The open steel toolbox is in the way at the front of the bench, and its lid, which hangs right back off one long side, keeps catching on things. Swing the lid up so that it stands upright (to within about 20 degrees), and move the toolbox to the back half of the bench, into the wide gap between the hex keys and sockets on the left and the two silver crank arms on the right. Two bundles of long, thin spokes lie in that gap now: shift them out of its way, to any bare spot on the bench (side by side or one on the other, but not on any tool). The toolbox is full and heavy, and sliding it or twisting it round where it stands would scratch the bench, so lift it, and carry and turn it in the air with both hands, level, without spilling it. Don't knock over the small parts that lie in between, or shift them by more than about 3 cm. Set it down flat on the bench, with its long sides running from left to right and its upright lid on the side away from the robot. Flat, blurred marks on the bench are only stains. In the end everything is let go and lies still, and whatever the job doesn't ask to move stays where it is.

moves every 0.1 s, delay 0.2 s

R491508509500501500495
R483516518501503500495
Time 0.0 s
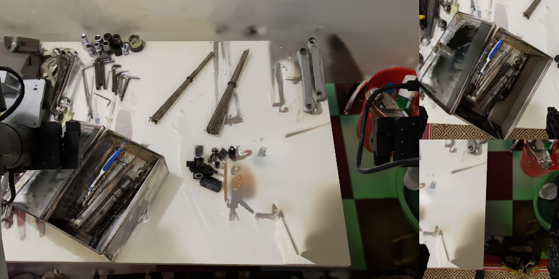C563 R571640320500587549600500501094 L432645320500590544600499503094

R476523526501504500500
R486515522503506499500
R489512525504508498495
R488514529505509498495
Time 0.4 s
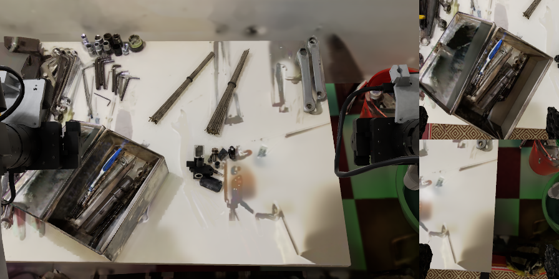C563 R564647323498589546600501503090 L432645320500590544600499503094

R480520533504509499500
R487515526504508499500
R488513527505509499495
R487513528505509498495
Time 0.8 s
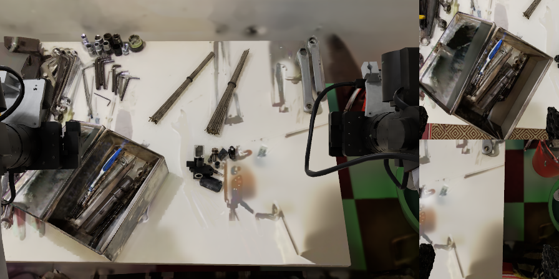C563 R557653329500589547600501500085 L432645320500590544600499503094

R480519532505509498500
R486516525503508499500
R487515526504508499495
R486514528505509499495
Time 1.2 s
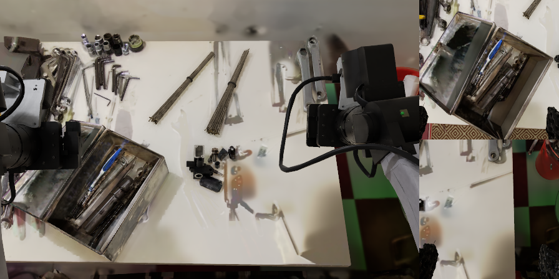C563 R551659336502588547600500496081 L432645320500590544600499503094

R479519532505508498500
R485516524504507498500
R486516524504507498495
R485515526505508498495
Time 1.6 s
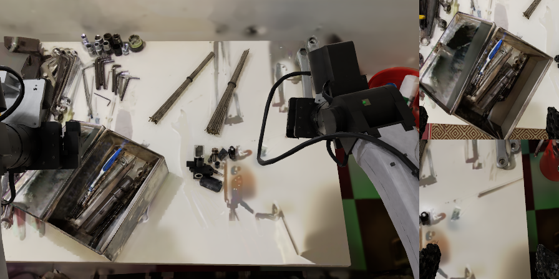C563 R544665343504588548600500491076 L432645320500590544600499503094

R479520531505508498500
R484515525504507499500
R484511527505507499495
R483508530507508499495
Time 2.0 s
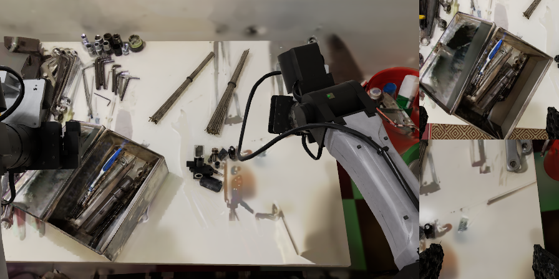C563 R538673349507588547599499488072 L432645320500590544600499503094

R476511535507508499500
R482506528507506499500
R483506528507507499495
R482506530507508499495
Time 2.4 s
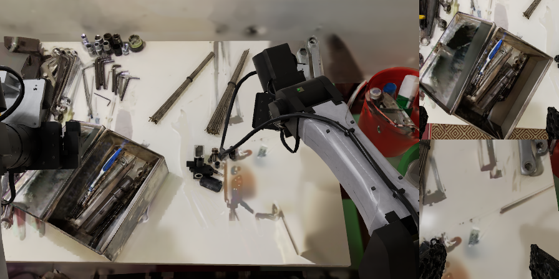C563 R532680355509588547599498484067 L432645320500590544600499503094

R476510536507508499500
R481509527506506499500
R482510525506506499495
R481509528506507499495
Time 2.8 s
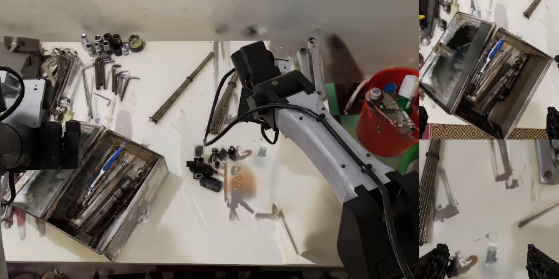C563 R524687363512587548598498479063 L432645320500590544600499503094

R475512535507507499500
R481510526506506498500
R482512523505506498495
R482511525505507498495
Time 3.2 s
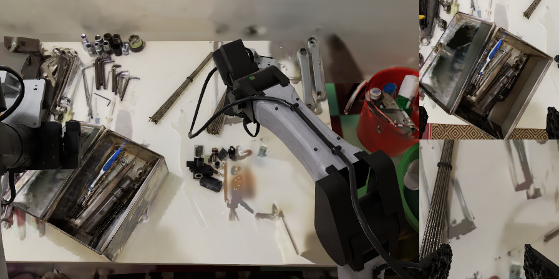C563 R518691369513586549597499476058 L432645320500590544600499503094

R479511530505507498500
R483513522503506498500
R488513514502506497500
R492511510501506496500
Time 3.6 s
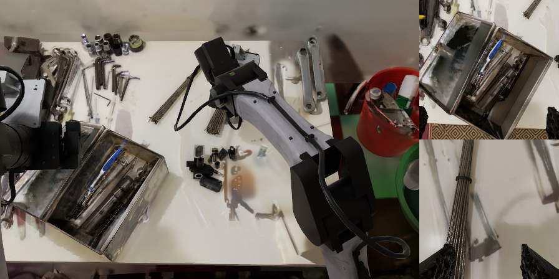C563 R511696377514585551596501473054 L432645320500590544600499503094

R492509510501505496500
R493509507500504496500
R496510503499504496500
R498508501499504495500
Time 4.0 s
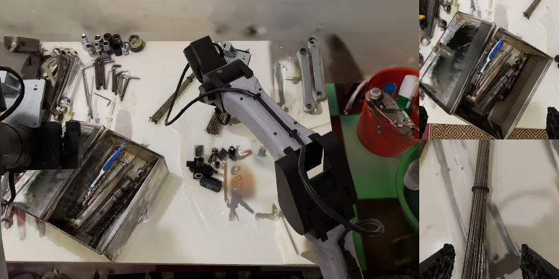C563 R507699382514584553595503470054 L432645320500590544600499503094

R499508501499504495500
R498508501499503495500
R498508501498503495500
R498509500498503495500
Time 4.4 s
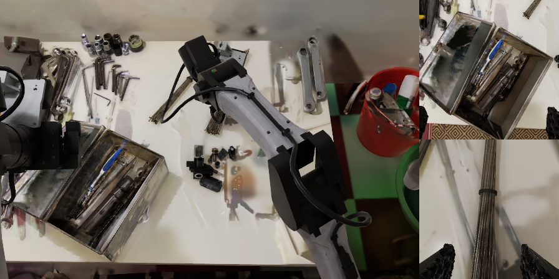C563 R505701384515583553595503468054 L432645320500590544600499503094

R500507498498503495500
R502506495498503495500
R503505495498502495500
R503504496499502496500
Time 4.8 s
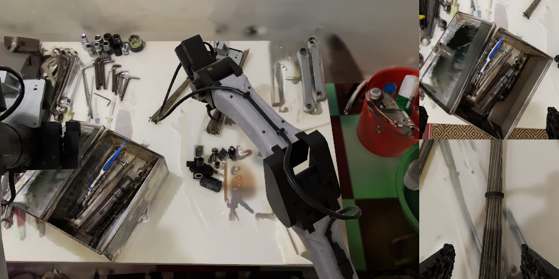C563 R503702385516583553595503468054 L432645320500590544600499503094

R502504496499502496500
R502504496499502496500
R502504496499502496500
R501503497499501497500
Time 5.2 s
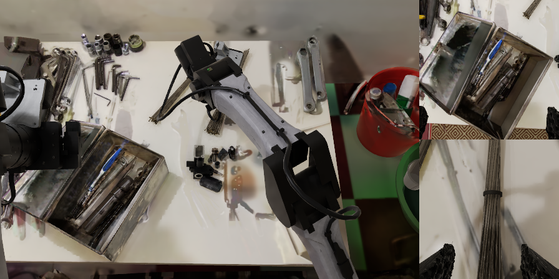C563 R504702385517583552594502467054 L432645320500590544600499503094

R502501498
R502499500
hold
hold
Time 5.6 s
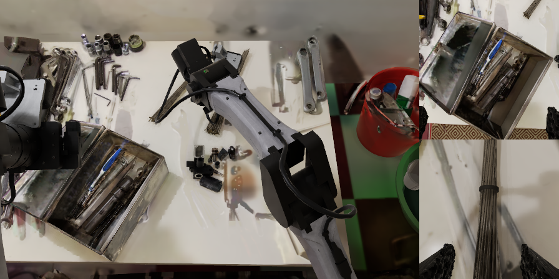C563 R504703384520583551594499466054 L432645320500590544600499503094

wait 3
R503511505
R505521509
R506528512
R505530513
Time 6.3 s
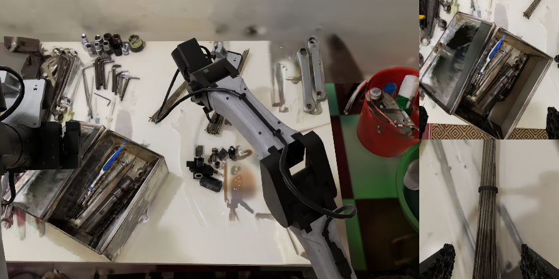C563 R504704384520583551594498466054 L432645320500590544600499503094

R506526513
R507521513
R505516510
R504513507
